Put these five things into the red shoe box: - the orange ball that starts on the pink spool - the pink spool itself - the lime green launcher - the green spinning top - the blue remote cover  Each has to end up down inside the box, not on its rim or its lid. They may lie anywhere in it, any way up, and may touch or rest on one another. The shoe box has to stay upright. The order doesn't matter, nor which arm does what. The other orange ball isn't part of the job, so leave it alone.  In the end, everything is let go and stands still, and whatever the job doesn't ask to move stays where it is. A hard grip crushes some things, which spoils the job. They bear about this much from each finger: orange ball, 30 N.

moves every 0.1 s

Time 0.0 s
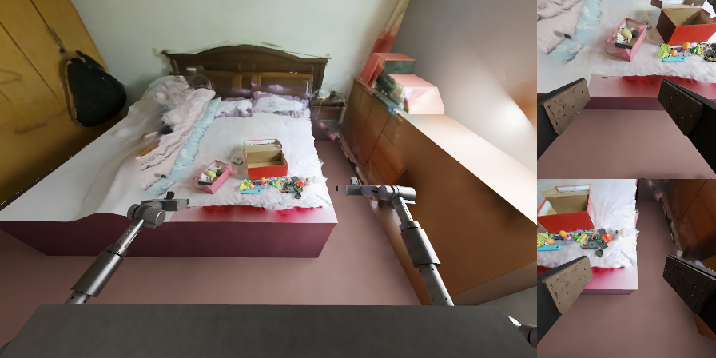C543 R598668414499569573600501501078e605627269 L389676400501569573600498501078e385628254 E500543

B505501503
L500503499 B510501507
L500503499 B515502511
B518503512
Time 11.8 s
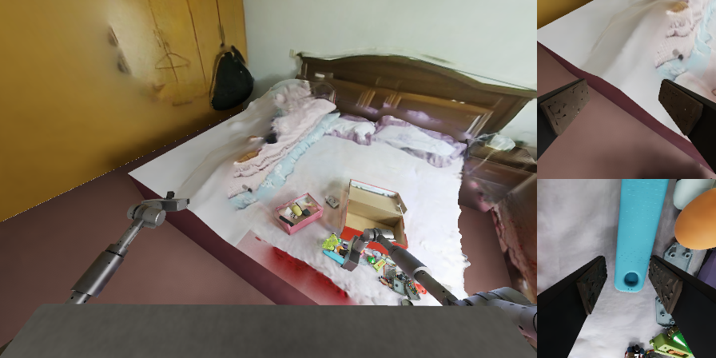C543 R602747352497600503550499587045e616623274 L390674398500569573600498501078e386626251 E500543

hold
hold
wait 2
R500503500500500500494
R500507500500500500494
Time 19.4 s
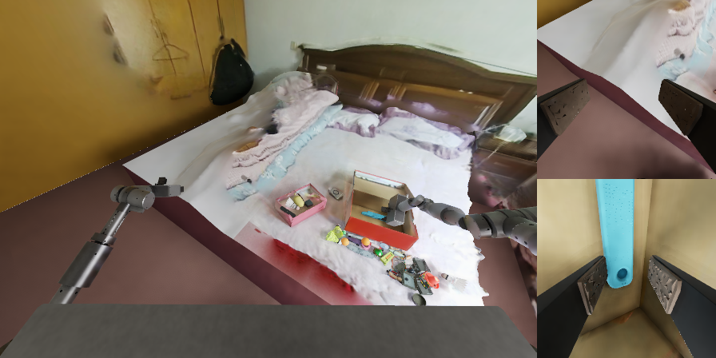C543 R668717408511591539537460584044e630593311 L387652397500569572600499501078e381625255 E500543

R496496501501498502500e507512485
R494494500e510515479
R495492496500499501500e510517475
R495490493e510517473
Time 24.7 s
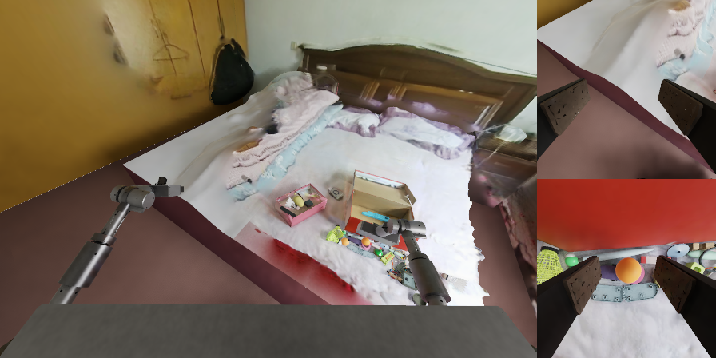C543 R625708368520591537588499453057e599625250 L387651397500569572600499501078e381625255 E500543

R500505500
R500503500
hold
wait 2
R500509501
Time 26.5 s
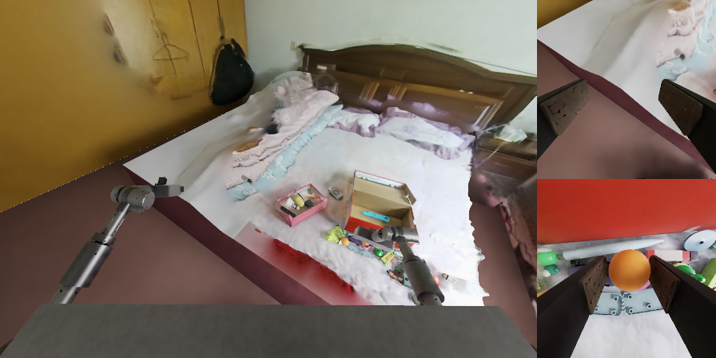C543 R625719368521591537588500452041e599625252 L387651397500569572600499501078e381625255 E500543

R500501500500500500494
R500501500500500500494
hold
hold
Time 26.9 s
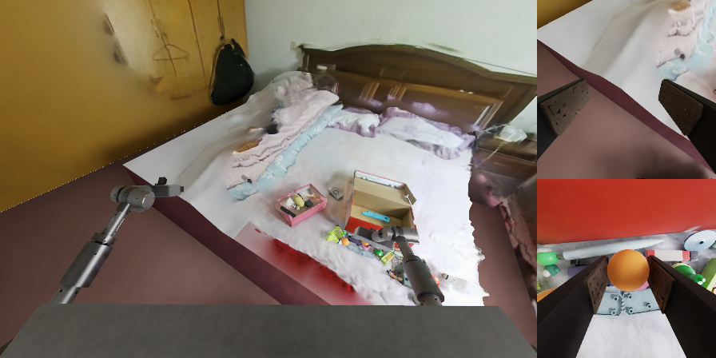C543 R625719368521591537588500452038e599625252 L387651397500569572600499501078e381625255 E500543

hold
R500500500500500500507
R500477500501499502500
R499455500502499505500
R500448502502499507500
R501449502501498507500
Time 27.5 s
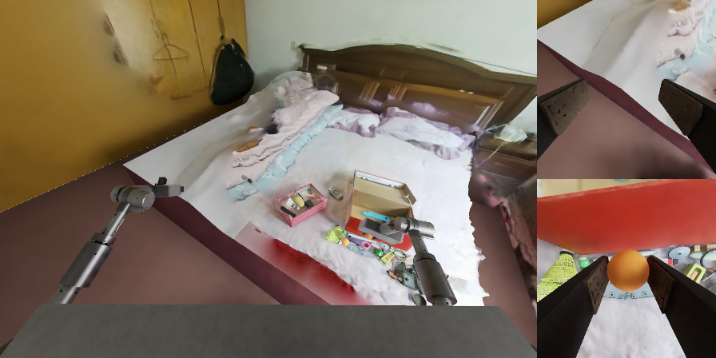C543 R624701369513591540588507454038e601625250 L387651397500569572600499501078e381625255 E500543

R504452514502497508500
R505455525504496510500
R508462536504496512500
R510468542504496513500
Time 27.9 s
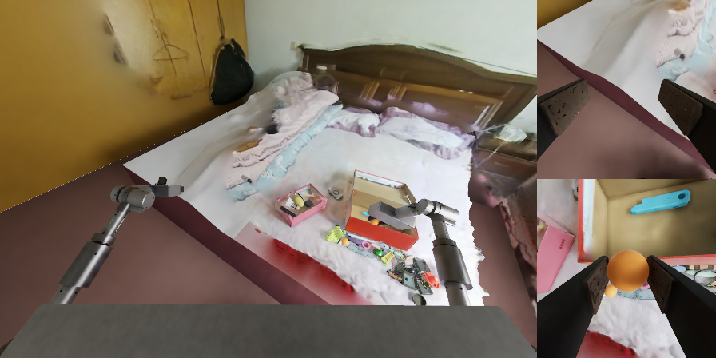C543 R627684380497590544588523459038e608624257 L387651397500569572600499501078e381625255 E500543

R507481527503498507500
R502493508
hold
hold
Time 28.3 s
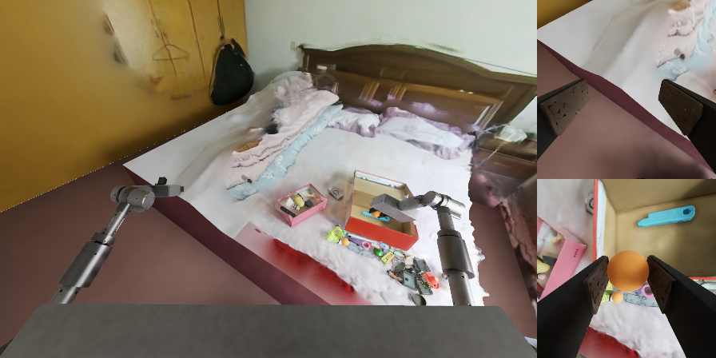C543 R629680385493589546588527461038e611623263 L387651397500569572600499501078e381625255 E500543

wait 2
R500503502e501500503
R501509508e503499508
R502517515500499501500e505497514
R504523522e506496520
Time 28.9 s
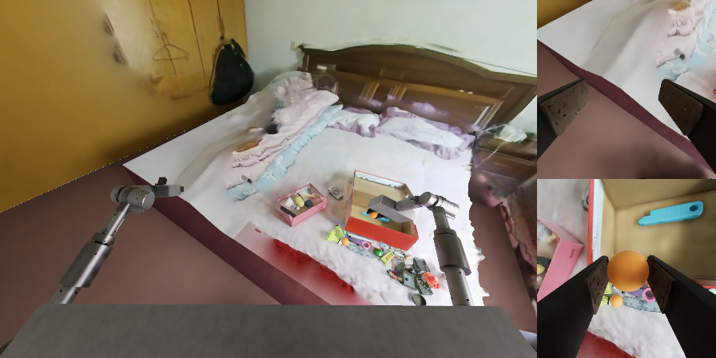C543 R629686388492589545588527461038e612622266 L387651397500569572600499501078e381625255 E500543

R504529525500499501500e507494524
R505532527e508492527
R506534527e509490529
R506534526e509489530
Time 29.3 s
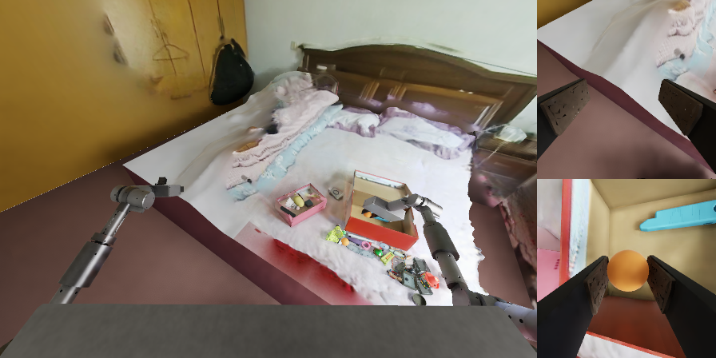C543 R631700399491589544588528462038e615619278 L387651397500569572600499501078e381625255 E500543

R505533523e508487530
R505531520e507487529
R505527515e507487526
R505523511500501499500e506488523
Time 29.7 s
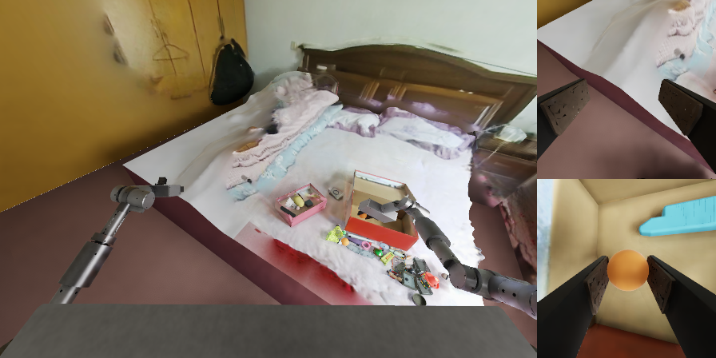C543 R633713406491589544588528462038e618613289 L387651397500569572600499501078e381625255 E500543

R505518508e504489519
R503513505e503491515
R502507503e502495509
R501502502e501498504
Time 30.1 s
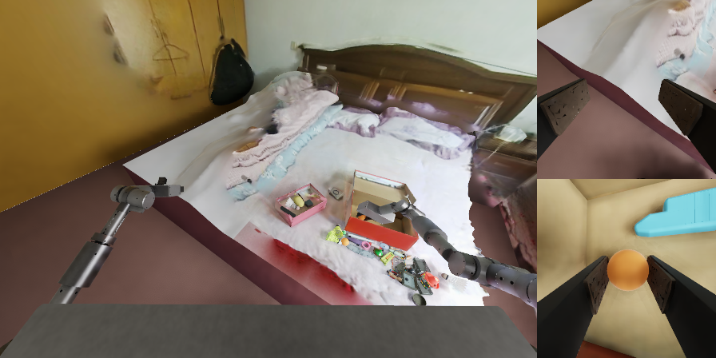C543 R634718407492589544588527462038e619610294 L387651397500569572600499501078e381625255 E500543

hold
hold
hold
hold
R500500500500501500514
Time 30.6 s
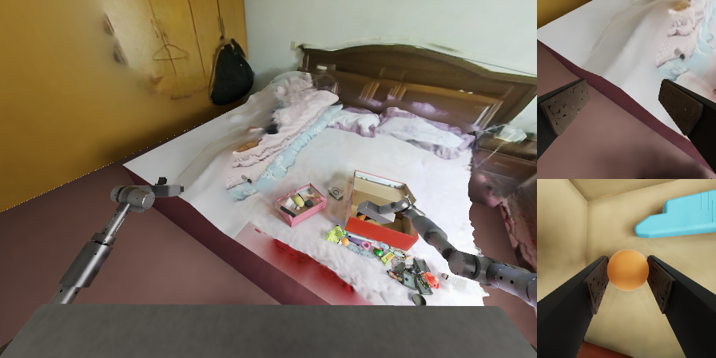C543 R634718407492589544588527462038e619610294 L387651397500569572600499501078e381625255 E500543

R499501500500501500514
R500501500500500500505
hold
hold
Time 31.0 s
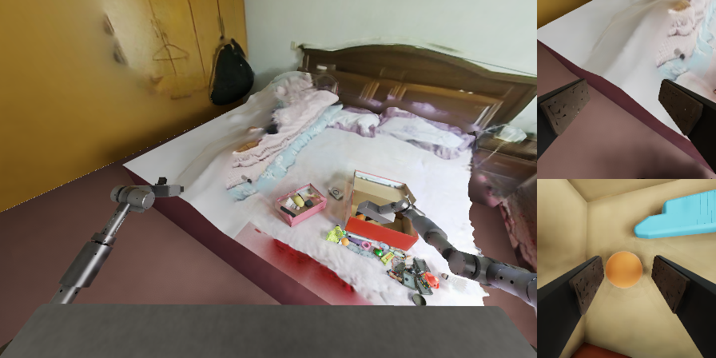C543 R634718407492589545588527461052e619611293 L387651397500569572600499501078e381625255 E500543

hold
R497479494501496498500
R495457488502491496500
R493452483502489496500
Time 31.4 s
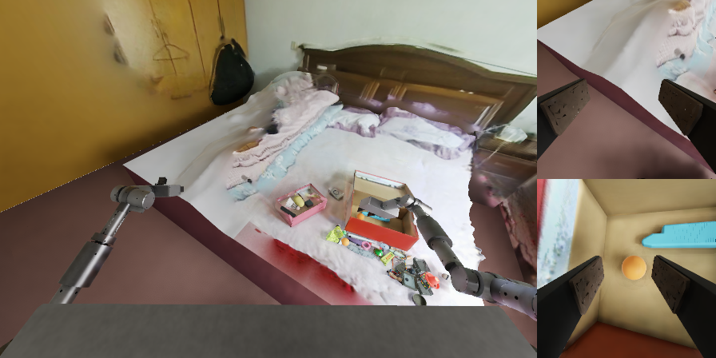C543 R633705406492588546592525469052e619615285 L387651397500569572600499501078e381625255 E500543

R493455480502490496500
R493458475503488495500
R493463468503485494500
R494477465502486495500
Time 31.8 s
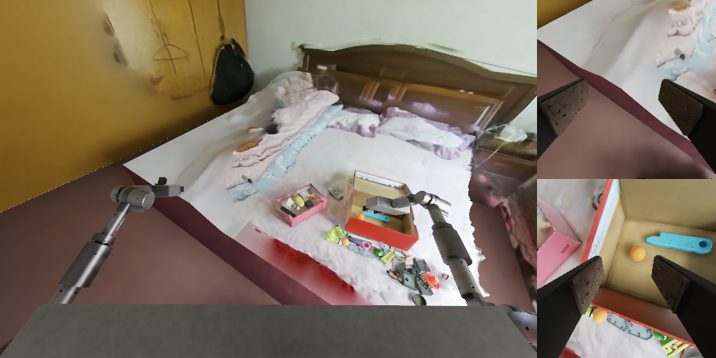C543 R630688395489587548598518489052e620620269 L387651397500569572600499501078e381625255 E500543

R495487465502488495500
R496493470502490496500
R496499470502490497500
R496503466502489496500
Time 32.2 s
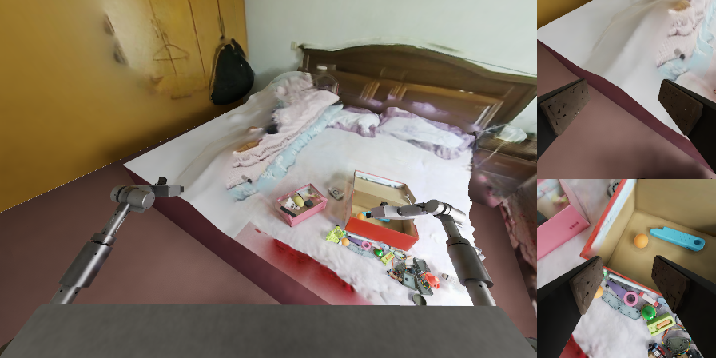C543 R628685382486586549599512506052e623622255 L387651397500569572600499501078e381625255 E500543

R497505468502491496500
R497513473502490496500
R496521473502489496500
R497521476502491497500
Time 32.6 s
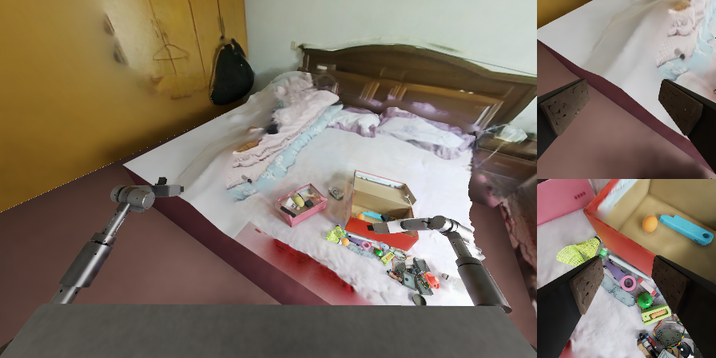C543 R626691370484585549598506521052e624621244 L387651397500569572600499501078e381625255 E500543

R498526485502492497500
R499533491501493497500
R499532493501494498500
R500519496501496499500
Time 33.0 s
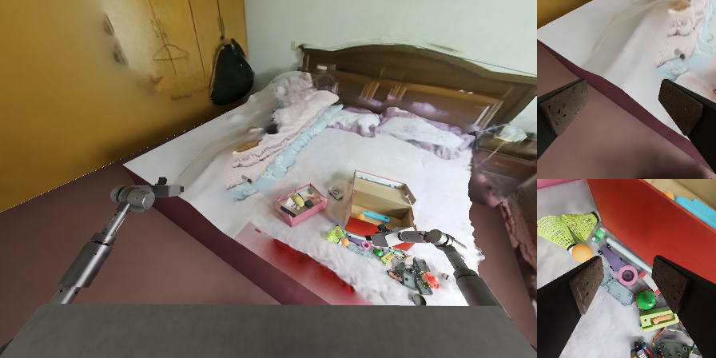C543 R626702366483585549595502531052e624621240 L387651397500569572600499501078e381625255 E500543

R500516499
R500517500500498499500
R500516500500497499500
R500513500
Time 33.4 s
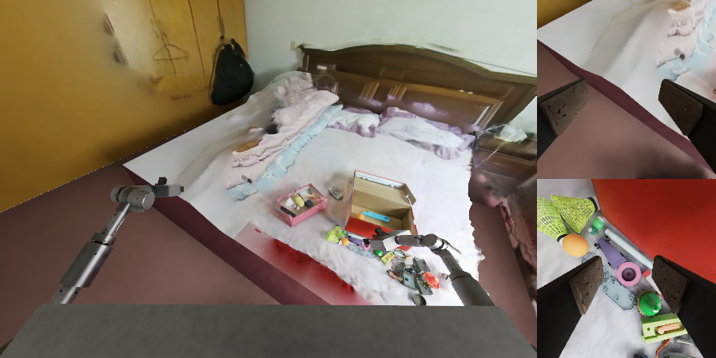C543 R625709366481585549594501534052e623621242 L387651397500569572600499501078e381625255 E500543

R500511500501499500500
R500509500
R499507500500499499500
R500506501
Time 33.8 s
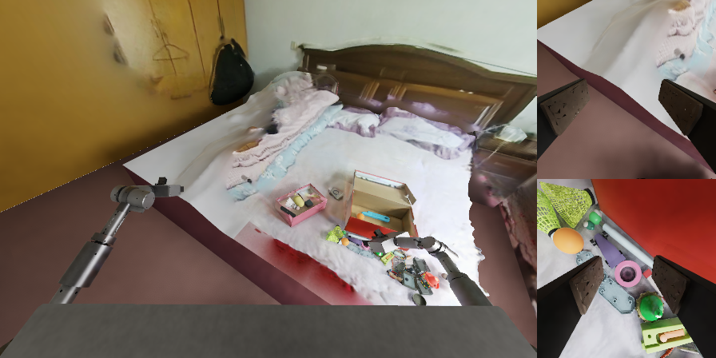C543 R626713366481585549593500535052e623622243 L387651397500569572600499501078e381625255 E500543

R500505501
R500505500
R500505500500499500500
R500504500
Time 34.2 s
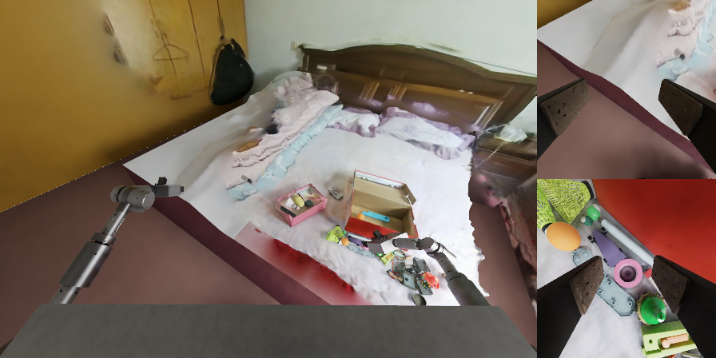C543 R626715366481585549593500536052e623622243 L387651397500569572600499501078e381625255 E500543

R500502500
hold
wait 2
R500508501
R501515501501499500500
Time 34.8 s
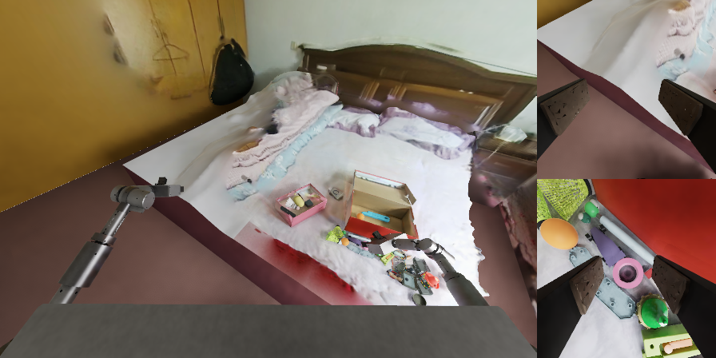C543 R626717366481585549593499537052e623622244 L387651397500569572600499501078e381625255 E500543

R500517502
R500517502
R500509501500500500495
R500502500500500500495
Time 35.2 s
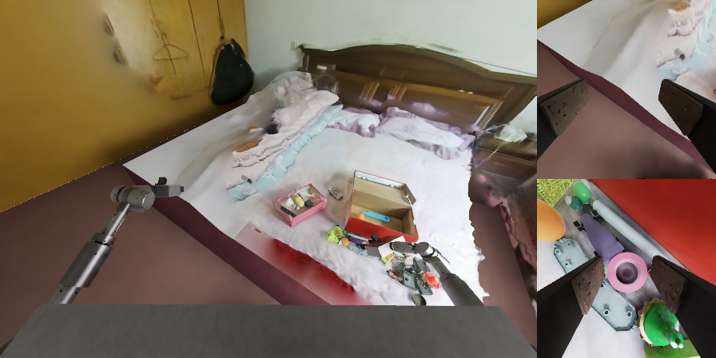C543 R626722366481585549593499538049e622622247 L387651397500569572600499501078e381625255 E500543

R500500500500500500492
R500500500500500500492
R500501500500500500492
R500501500500500500492
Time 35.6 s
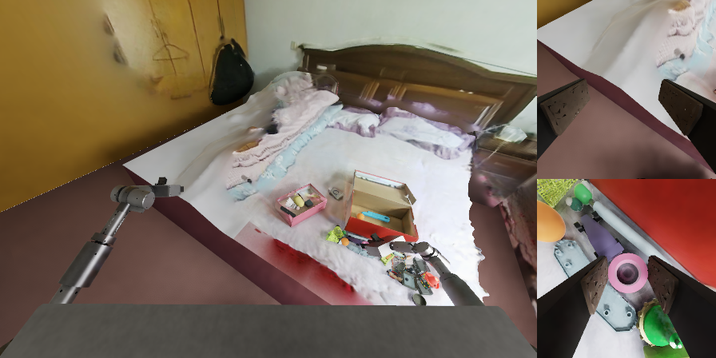C543 R626722366481585549593499538041e622622247 L387651397500569572600499501078e381625255 E500543

R500500500500500500492
R500500500500500500495
R500500500500500500495
R500478500499505500506
